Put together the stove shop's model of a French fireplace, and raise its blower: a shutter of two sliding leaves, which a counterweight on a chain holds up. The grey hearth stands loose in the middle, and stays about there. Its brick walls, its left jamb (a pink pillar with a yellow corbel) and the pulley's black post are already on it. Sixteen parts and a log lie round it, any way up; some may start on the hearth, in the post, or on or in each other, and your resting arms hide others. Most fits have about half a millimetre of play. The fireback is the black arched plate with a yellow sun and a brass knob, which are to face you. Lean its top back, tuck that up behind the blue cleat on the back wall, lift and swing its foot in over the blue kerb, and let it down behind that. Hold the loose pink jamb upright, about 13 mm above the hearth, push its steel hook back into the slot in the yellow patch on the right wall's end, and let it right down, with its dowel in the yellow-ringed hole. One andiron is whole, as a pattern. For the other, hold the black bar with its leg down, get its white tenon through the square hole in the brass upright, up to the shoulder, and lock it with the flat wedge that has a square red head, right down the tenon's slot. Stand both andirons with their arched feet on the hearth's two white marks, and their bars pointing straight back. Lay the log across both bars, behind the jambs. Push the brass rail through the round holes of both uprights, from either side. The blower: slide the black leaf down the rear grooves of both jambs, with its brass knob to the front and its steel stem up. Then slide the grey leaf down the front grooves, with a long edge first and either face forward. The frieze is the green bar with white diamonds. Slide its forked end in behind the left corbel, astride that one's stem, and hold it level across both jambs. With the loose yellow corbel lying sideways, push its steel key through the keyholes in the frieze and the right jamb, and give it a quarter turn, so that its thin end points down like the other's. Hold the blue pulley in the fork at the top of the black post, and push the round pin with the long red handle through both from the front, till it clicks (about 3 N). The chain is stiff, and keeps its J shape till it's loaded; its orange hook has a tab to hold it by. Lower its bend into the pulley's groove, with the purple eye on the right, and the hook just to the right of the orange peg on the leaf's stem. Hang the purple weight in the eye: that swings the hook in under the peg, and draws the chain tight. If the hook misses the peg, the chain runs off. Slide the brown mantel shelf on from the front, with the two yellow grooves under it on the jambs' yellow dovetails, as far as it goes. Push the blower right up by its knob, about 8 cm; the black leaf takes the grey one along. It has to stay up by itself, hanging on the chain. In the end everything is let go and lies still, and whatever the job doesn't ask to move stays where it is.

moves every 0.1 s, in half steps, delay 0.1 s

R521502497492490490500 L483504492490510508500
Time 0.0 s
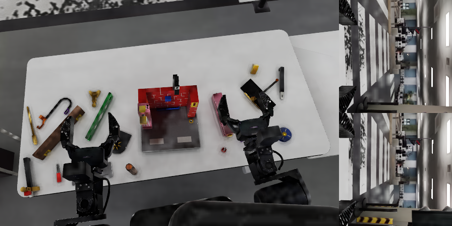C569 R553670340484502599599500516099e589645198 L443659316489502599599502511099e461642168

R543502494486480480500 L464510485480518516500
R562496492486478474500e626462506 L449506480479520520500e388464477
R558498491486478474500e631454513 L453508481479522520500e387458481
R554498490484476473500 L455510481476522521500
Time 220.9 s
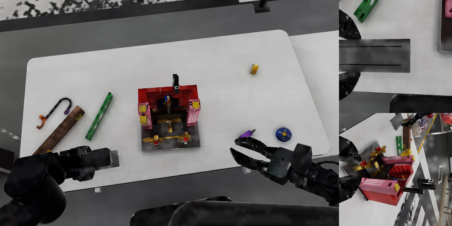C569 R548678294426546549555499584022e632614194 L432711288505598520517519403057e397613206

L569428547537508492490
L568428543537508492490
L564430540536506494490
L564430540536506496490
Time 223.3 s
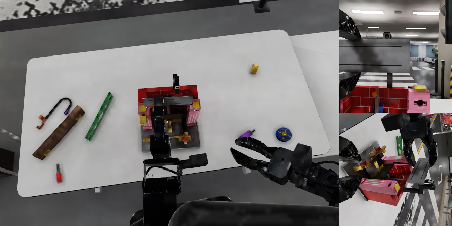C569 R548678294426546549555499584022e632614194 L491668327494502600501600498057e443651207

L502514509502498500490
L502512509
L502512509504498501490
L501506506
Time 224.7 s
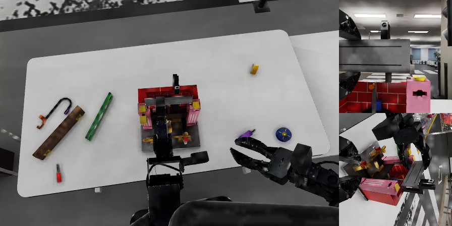C569 R548678294426546549555499584022e632614194 L492674329492499600501600501057e447652209

L500506498
L500504498
L500506498
L500508498
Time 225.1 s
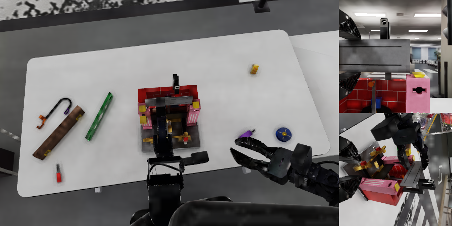C569 R548678294426546549555499584022e632614194 L492675330492500600501600500057e448653209

L500510498
L500510498
L500510498
L500510498
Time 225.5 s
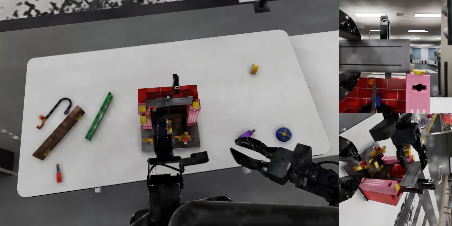C569 R548678294426546549555499584022e632614194 L492676330492499600501600501057e448653209

L499512496
L499516496
L499516496
L499514496e496500507
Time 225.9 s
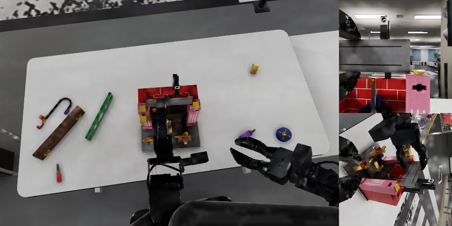C569 R548678294426546549555499584022e632614194 L492676330492498600500600502057e448653209

L501514496e496500507
L500500500500500500490
hold
hold
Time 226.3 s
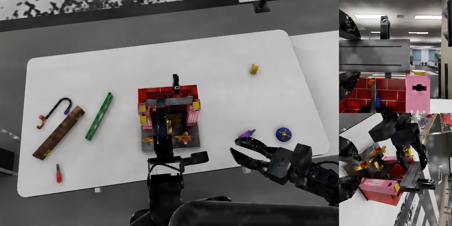C569 R548678294426546549555499584022e632614194 L492676330492498600501600502057e448653210

hold
L500500498496500501490
L501496494494500501490
L501496494
L500496498
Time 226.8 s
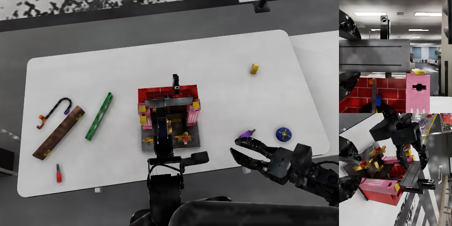C569 R548678294426546549555499584022e632614194 L492676329492500600501600500057e447652210

hold
hold
hold
hold
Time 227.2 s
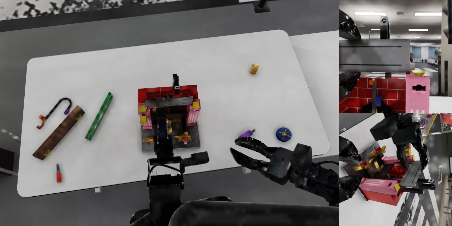C569 R548678294426546549555499584022e632614194 L492675329492501600501600500057e447652210

hold
L500504500
L500506500
L500510500
L500508500
L502508500
L502510499
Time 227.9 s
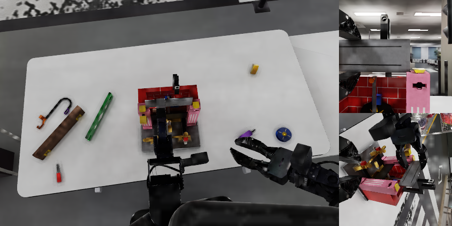C569 R548678294426546549555499584022e632614194 L492676329492500600500600500057e447652210

L500512498
L500514500
L500508500
L500504500
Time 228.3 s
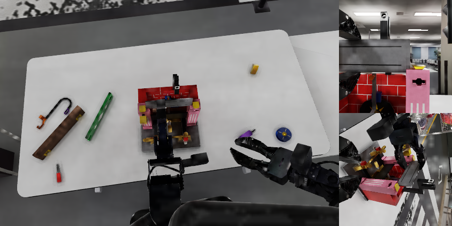C569 R548678294426546549555499584022e632614194 L492678329492500600500600500057e448653209

hold
hold
L500522500
L500542500
L498552500498500501490
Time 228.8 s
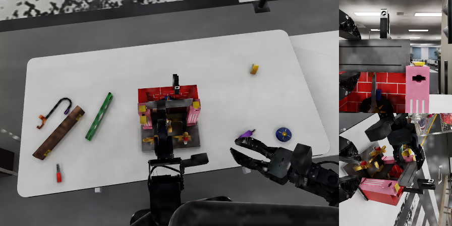C569 R548678294426546549555499584022e632614194 L493680329492500600501600500058e449653209

L498550500
L500544500
L500538500
L500532500
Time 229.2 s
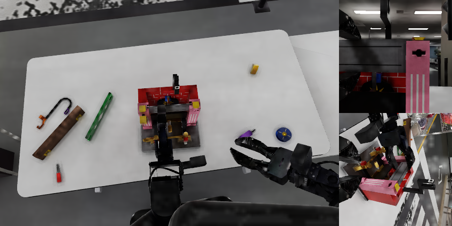C569 R548678294426546549555499584022e632614194 L493690329492501600500600499057e452653210

L498520500
L500514500
L500514500e497500512
L500516500e497500514
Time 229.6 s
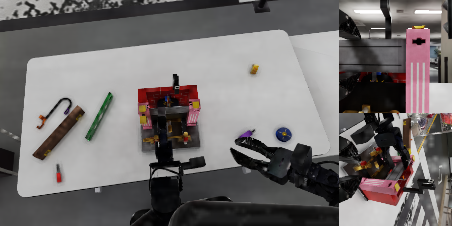C569 R548678294426546549555499584022e632614194 L493694329492501600501600499057e453654210

L500514500
L500514500
L500516500
L500512500
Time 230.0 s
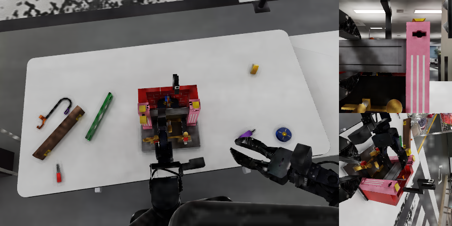C569 R548678294426546549555499584022e632614194 L492697329492501600500600499057e454654212

L500506500
hold
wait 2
L500506500
L500508500
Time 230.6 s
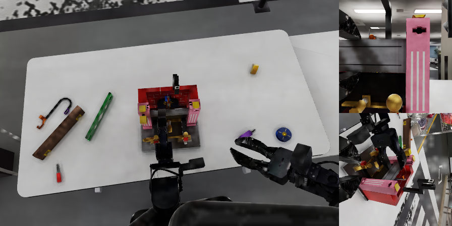C569 R548678294426546549555499584022e632614194 L492698329492501600500600499057e454654212

L500510500
L500512500
L500508500
hold
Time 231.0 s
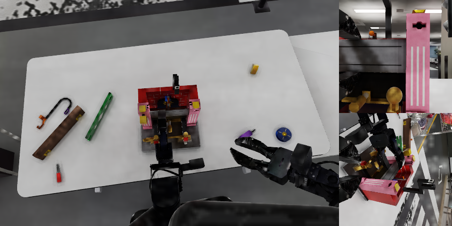C569 R548678294426546549555499584022e632614194 L493700329492501600500600499057e455654212

hold
hold
L500502500498500500514
L500502500498500500506
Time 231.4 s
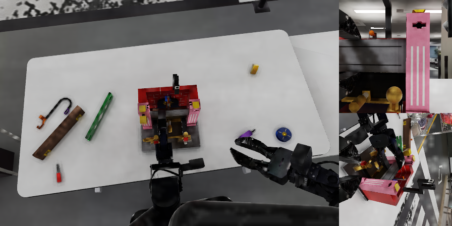C569 R548678294426546549555499584022e632614194 L493700329492501600500600499058e455654213

hold
hold
hold
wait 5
R527514509500506500516 L502498476
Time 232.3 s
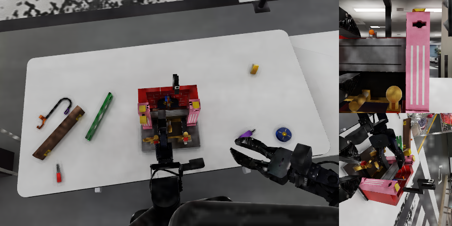C569 R548678294426546549555499584022e632614194 L493700329492502600501600498063e455654212

R551528518500512500516 L503498451
R557532520498512500512 L507502446
R555530519498510500517 L508484449497506503494
R556528522500512498513 L507464446496512509494
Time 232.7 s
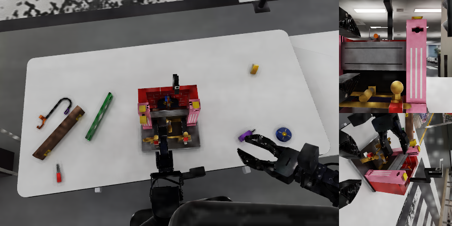C569 R556683297429547553560500580038e630614192 L493699321492502600499600498063e452653207

R557530520500512498509 L509460445496512509500
R558532516500512500500 L495464445495512513495
R562536517500512500500 L478468445491514519500
R556534514500510498500 L472476452491512519500
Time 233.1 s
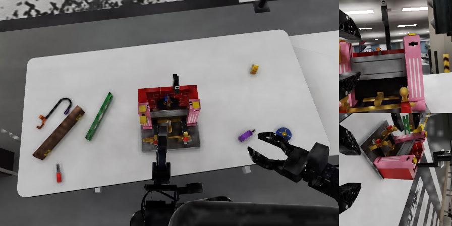C569 R568690300434547558566499575049e628616191 L492691310501505600489599495056e440650201

R556532516500510498513 L464486461491510519491
R560532516500512500513e500510510 L449496465491508520492
R556530516500512500510e502510511 L445500470491506520494
R554532513500508498516 L449504473491506520494
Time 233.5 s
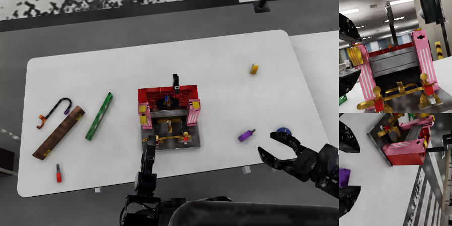C569 R579697303439548563572499570060e627619192 L483689302506512599473596490048e425642198

R556532516500508500513 L443508474491506520495
R557532518500510500509 L436510474490504522500
R555532519500510498500 L438510475489504522495
R555534519500510498500 L436512474487504521500
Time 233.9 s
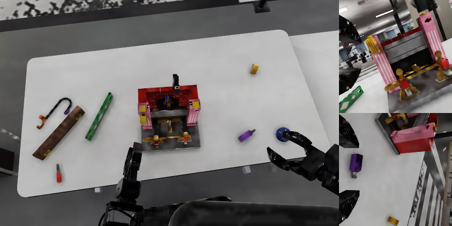C569 R590703306443548567576499565073e626622195 L470691296507520598458589484043e414634197

R555532519500510500500 L438512477487506520500
R555534519500510500500 L440512477487506520495
R555536521500510500500 L436512476487504521495
R551534520500508500500 L442512478487504520500
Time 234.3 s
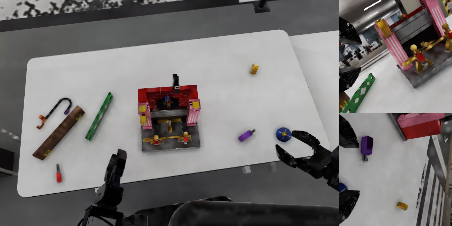C569 R602710309449549570580498560073e625626199 L457694291506531595444580478038e405624196

R551534520500508500500 L442512478485506519495
R555538521500508500500 L438514477483506521500
R551534520500508500500 L444512478485504519500
R528518513 L445514479485506519500
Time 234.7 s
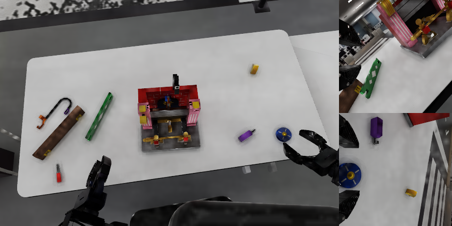C569 R613718313453549573583498555073e624631205 L444697286504542591433568472033e398613196

R507504506 L440518477485506521500
L443514482487504520500
L445518481485506519500
L439524479485506521500
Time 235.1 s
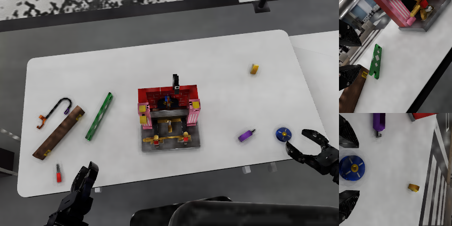C569 R615719314454549574584498554073e623633207 L433700281501552585423555468033e394604196

L442520484487504520500
L444524484487506520500
L438528483487506521500
L438526485487504521500
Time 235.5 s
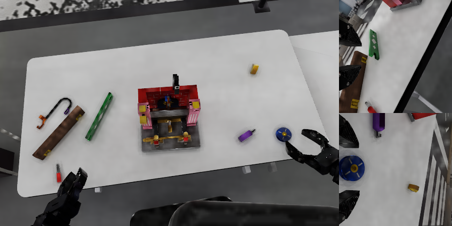C569 R615719314454549574584498554073e623633207 L421705277497561579415540466033e392598196

L440528485489506522500
L439528487489506522500
L442528486489504520500
L464514495495502513500
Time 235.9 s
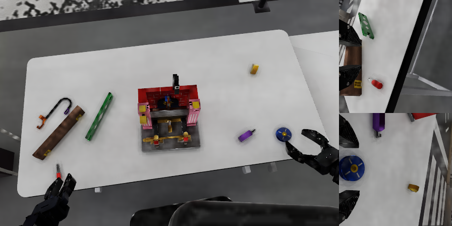C569 R615719314454549574584498554073e623633207 L410711273491567574409524467033e392596196

L472514497495502511500
L472516495494504509500
L470516495496502509500
L476510498496502509500
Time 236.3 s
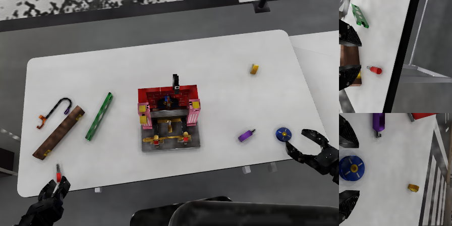C569 R615719314454549574584498554073e623633207 L404715271487569571406515468033e392596197

L482510498496502507500
L485506501499500506500
L484508498499500506500
L488508499497502503500
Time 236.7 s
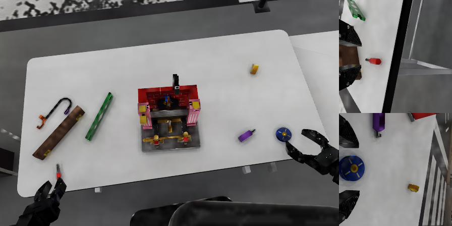C569 R615719314454549574584498554073e623633207 L400716270484570570405510469033e392596197

L486508499497502505500
L487504501
L491502502
hold
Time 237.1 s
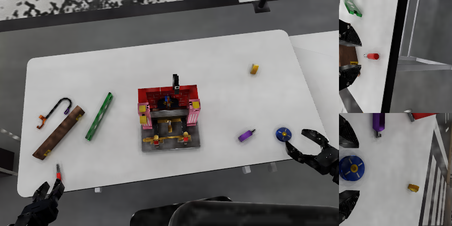C569 R615719314454549574584498554073e623633207 L398718270483571569405507470033e392596197

hold
hold
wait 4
R492514508
R486526515
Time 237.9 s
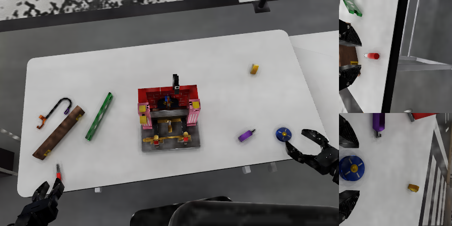C569 R615719314454549574584498554073e623633208 L398718270483571569405507470033e392596197

R486528517
R493516511
R494514509
R494514509
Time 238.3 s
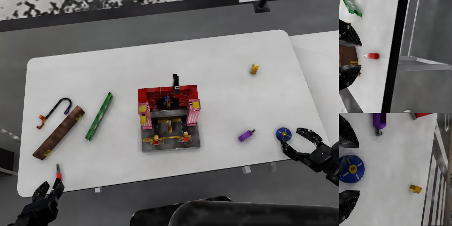C569 R612724317454549574584498554073e621636211 L398718270483571569405507470033e392596197

R494514509
R494512509
R497508505
R497508505
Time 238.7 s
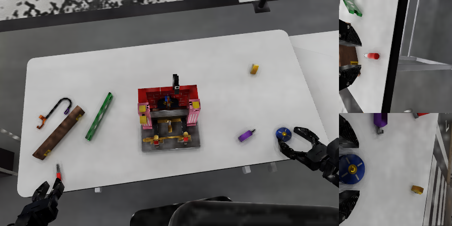C569 R611726318454549574584498554073e619638214 L398718270483571569405507470033e392596197

R497510505
R495510505
R497506503500500500460
R500504502500500500460
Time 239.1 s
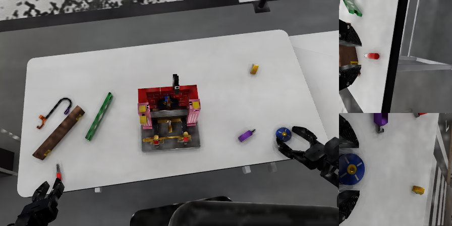C569 R611728319454549574584498554070e619639216 L398718270483571569405507470033e392596197

R500502500500500498460
R500500498500500498460
R499502498500500500460
R500502498500500500460
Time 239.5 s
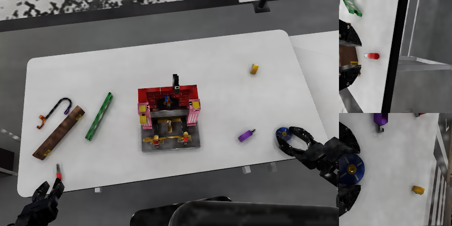C569 R611728320454549574584498554055e618640216 L398718270483571569405507470033e392596197

hold
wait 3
L498518508
L499530514500502500500
L498530516
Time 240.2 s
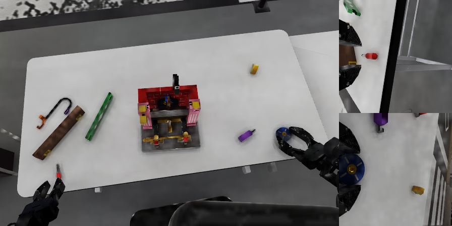C569 R610728320454549574584498554055e618640216 L398720271484571569405507470033e392598197

L494516509
L496512507500502500500
L496514507
L498514510
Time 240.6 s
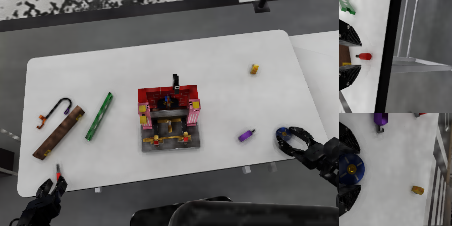C569 R610728320454549574584498554055e618640216 L398724273485571569404507472033e393602198

L498514508
L499508504
L497508503
L497510505
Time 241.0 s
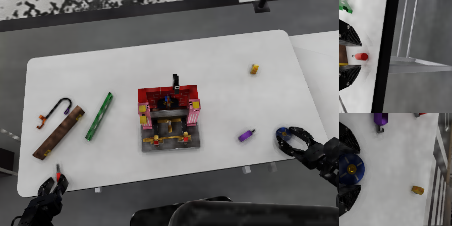C569 R610728320454549574584498554055e618640216 L397726274485571569404507472033e394605199

L499510506
L499506504500502500467
L500502502500502500467
L498500500500500502477
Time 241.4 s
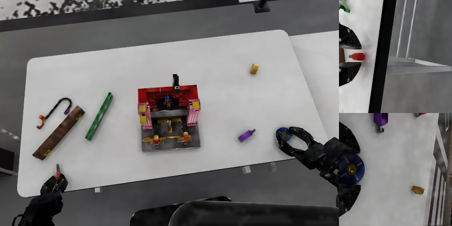C569 R610728320454549574584498554055e618640216 L397728275485571569404507472018e394606199

L500500500500500500487
L502500500500500500487
L500498500500500500487
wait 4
R500480500 L500482500
R500462500 L500464500
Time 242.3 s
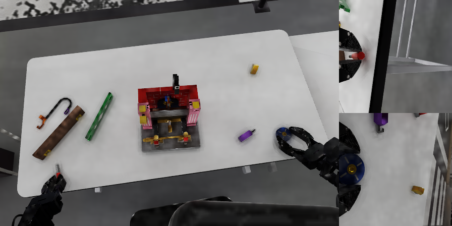C569 R610728319454549574584498554055e619639215 L397727275485571569404507472014e394605199

R486432507505492495490 L515444506502500492490
R474416514511486488490 L532432512504500484490
R458424519516482483490 L553442521506502475490
R451440517519478482490 L562460523507502469490
